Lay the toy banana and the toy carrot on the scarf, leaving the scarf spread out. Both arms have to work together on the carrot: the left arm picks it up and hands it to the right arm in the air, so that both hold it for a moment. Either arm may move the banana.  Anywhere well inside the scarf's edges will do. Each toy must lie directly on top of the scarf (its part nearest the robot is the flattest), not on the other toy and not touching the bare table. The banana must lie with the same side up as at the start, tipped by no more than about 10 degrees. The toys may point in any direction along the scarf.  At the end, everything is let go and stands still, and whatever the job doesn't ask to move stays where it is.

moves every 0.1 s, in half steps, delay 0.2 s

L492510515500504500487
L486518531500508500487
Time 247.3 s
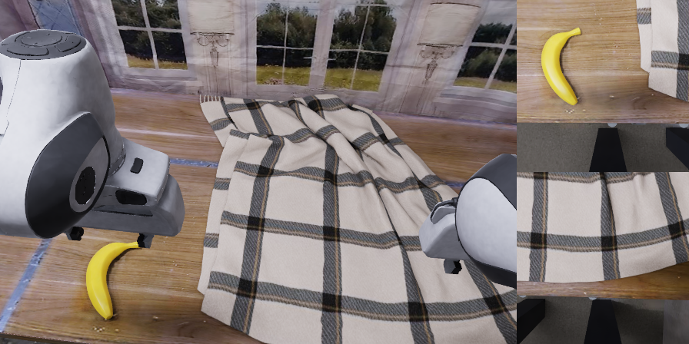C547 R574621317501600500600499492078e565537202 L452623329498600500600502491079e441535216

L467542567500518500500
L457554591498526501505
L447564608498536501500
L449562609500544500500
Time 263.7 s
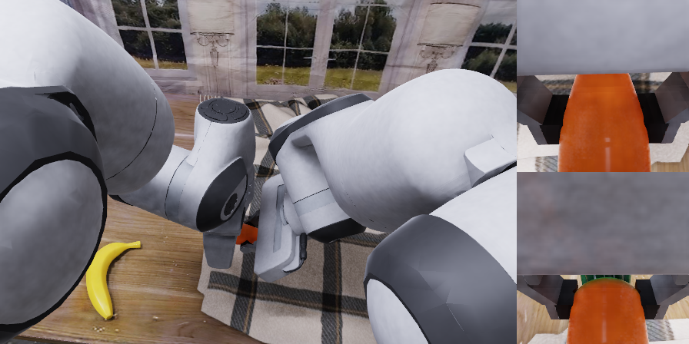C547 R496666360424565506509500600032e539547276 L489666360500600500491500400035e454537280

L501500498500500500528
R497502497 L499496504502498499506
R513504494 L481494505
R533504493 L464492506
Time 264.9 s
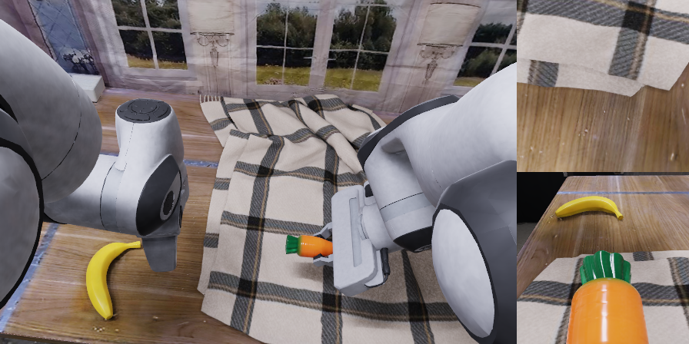C547 R535671355425566507509500600032e551546281 L459666356500600499521499402066e447534273

R562574491 L433522469500426500500
R537576498 L431520469500426500500
R511566501 L432518471501424502500
R503556503 L434518471501426502500
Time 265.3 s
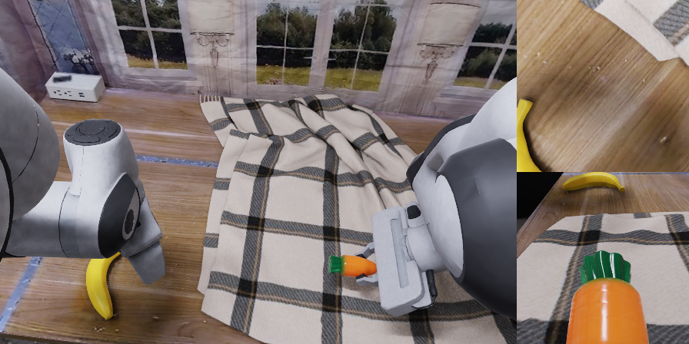C547 R550684352425565506509501600032e554552289 L444670350501600499571499429066e444534272

R499534504 L446516476501426502500
R499522504 L451512480502426499500
R499508502 L463512485502434499500
L469512486500442500500
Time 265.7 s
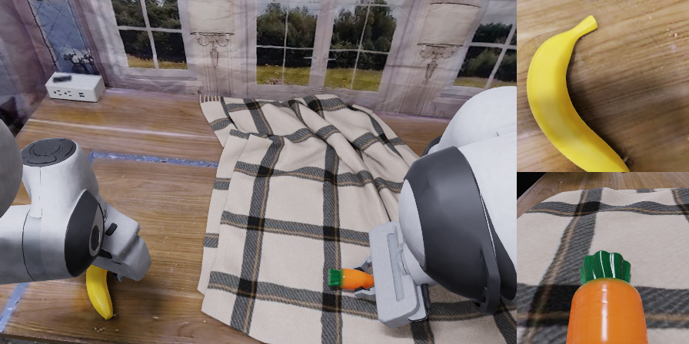C547 R551693352425566506509501600032e553559295 L431673344500600500598500479066e441534272

L481508493501462502500
L487504497501478502500
L496502499500490500500
hold
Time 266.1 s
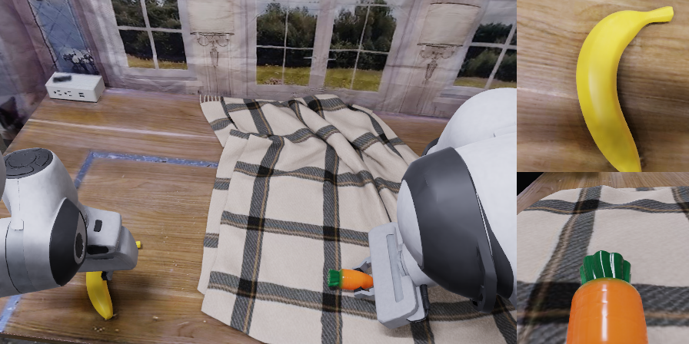C547 R551693352425565506509501600032e553559296 L426674342500600500599500510066e440534272

hold
hold
hold
R500500500500500500535 L497510513
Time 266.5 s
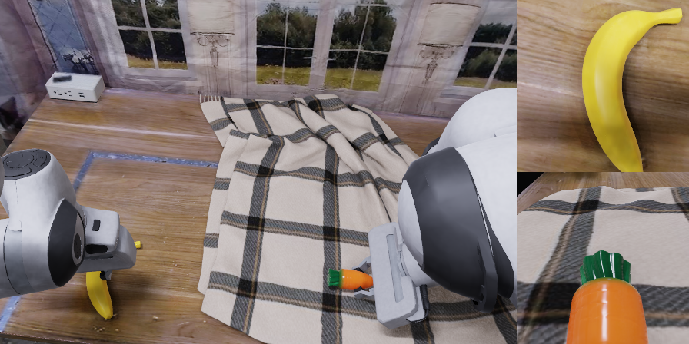C547 R551693352424565506509500600032e553559296 L426674342501600500599499511066e440534273

R500498500500500500535 L496518524
R499498498500500500530 L493538550
R499498498500500500508 L493552564
R508484498 L491564557
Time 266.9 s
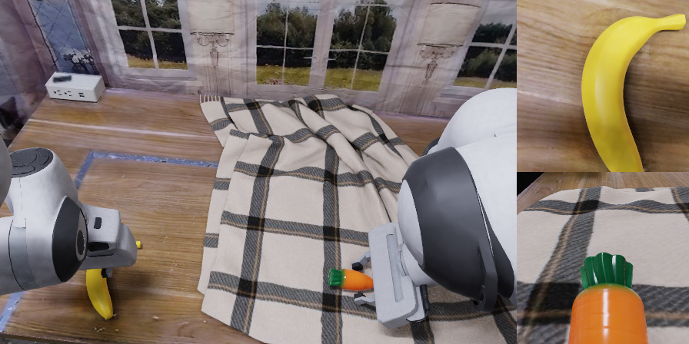C547 R551693352424565506509500600067e553559295 L425678346501600500599500511066e440537280

R516472498 L494568537
R540442495 L496556516
R556422493 L498546509
R574414490 L499530504
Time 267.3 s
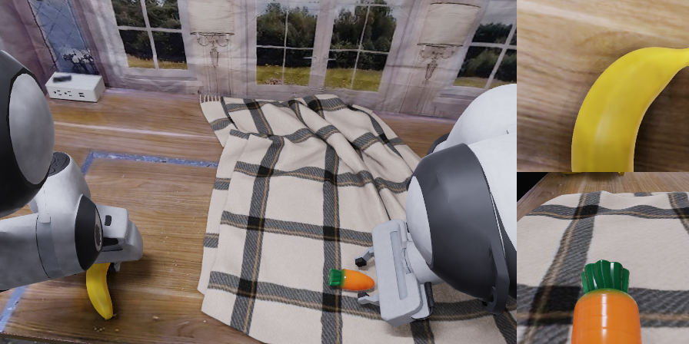C547 R554688352425565507509500600066e556555292 L424691355500600500599500511066e439545294

R582420488 L498520501
R572440489 L498506501
R558452492
R534470495
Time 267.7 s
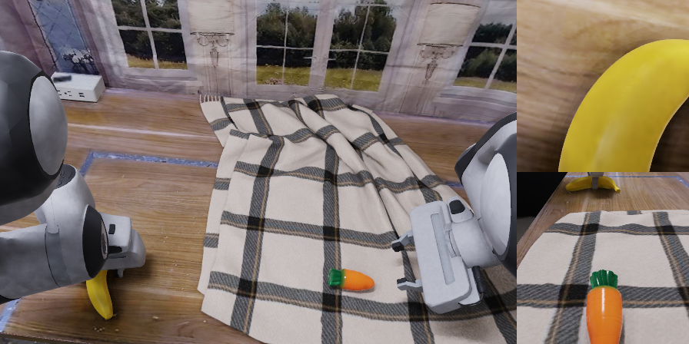C547 R570671351424565508509500600066e563547285 L424696355500600500599500511066e438549299

R522480496
R510492497
R504498499
hold
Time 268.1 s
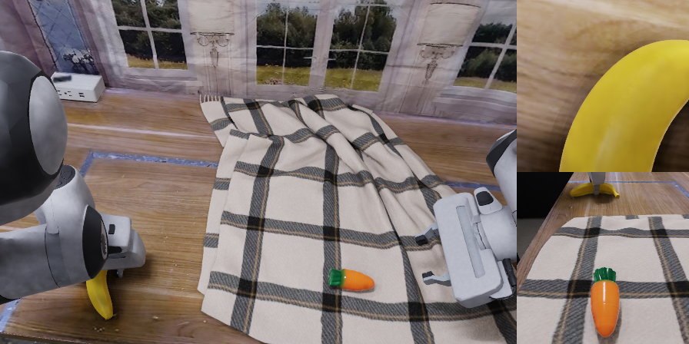C547 R575667350424565507509500600066e566545282 L424696355501600500599500511066e438549299

hold
hold
L500500500501500502460
L500500500501500502460
L502500499500500500465
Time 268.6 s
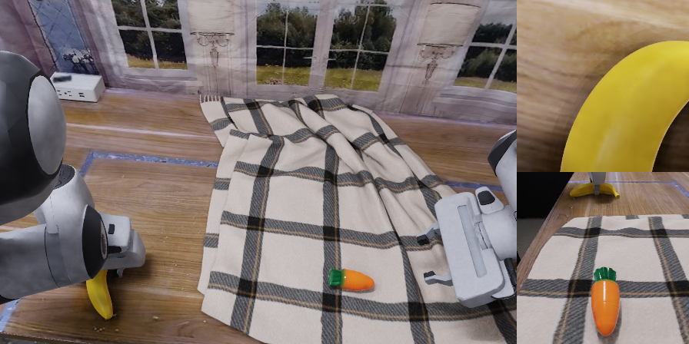C547 R576667350424565507509500600066e567545282 L424695355501600500599499511051e438549299

L501500498500500500481
L499500498500500500482
L500500500500500500482
hold
